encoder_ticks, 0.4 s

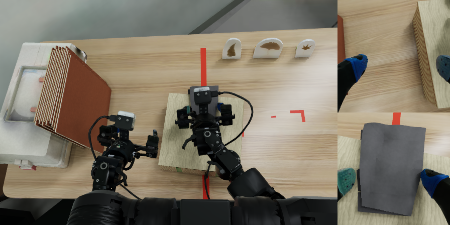R joints 11 -4 -37 70 6 -31 -31, 357 -8 89, 74 3 -67, 7 -100 4, 83. L joints 24 -22 -3 111 -21 -7 38, 272 181 140, 73 -17 -66, -23 -97 0, 93. Camera 1 5 928, 37 10 -92, 2 -99 -11
2169,2000,1630,2839,2118,1694,1690,83,2326,1795,2014,3316,1806,1966,2476,93

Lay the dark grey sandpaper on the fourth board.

2176,1992,1638,2815,2128,1696,1715,95,2326,1795,2014,3316,1806,1966,2476,95
